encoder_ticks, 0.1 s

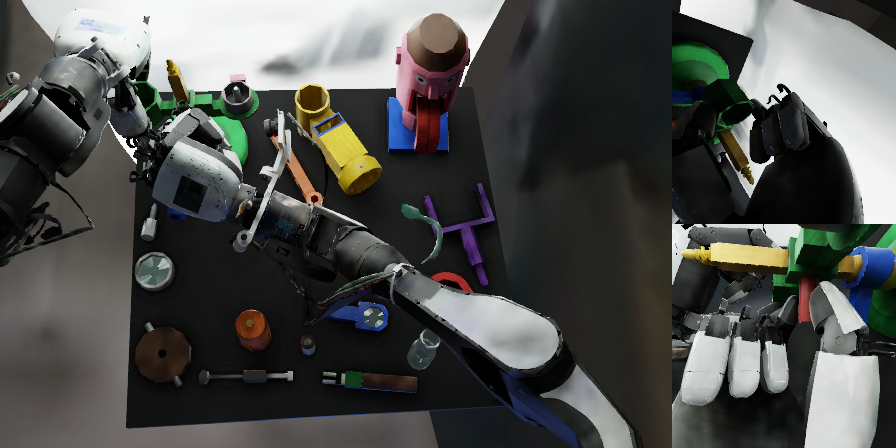R joints -30 -118 120 -30 54 -103, 579 166 111, 58 46 -67, 3 -84 -55, 14, tips 43 86 59, 44 47 64, 24 70 -1, 38 69 -17, 50 68 -32. L joints 8 -69 91 45 21 17, 610 219 133, 5 -31 -95, 100 5 3, 42, tips 22 -101 77, 22 -31 79, 20 -72 15, 37 -71 4, 53 -69 -8. Camera 150 -3 854, 37 -2 -93, -3 -100 0
1710,705,3409,1705,2660,881,14,43,86,59,44,47,64,24,70,-1,38,69,-17,50,68,-32,2143,1263,3085,2561,2285,2246,42,22,-101,77,22,-31,79,20,-72,15,37,-71,4,53,-69,-8

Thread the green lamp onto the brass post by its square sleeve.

1710,704,3411,1704,2661,881,0,43,87,59,44,47,64,24,70,-1,38,69,-17,50,68,-32,2143,1263,3085,2561,2284,2246,0,22,-101,77,22,-31,79,20,-72,15,37,-71,4,53,-69,-8
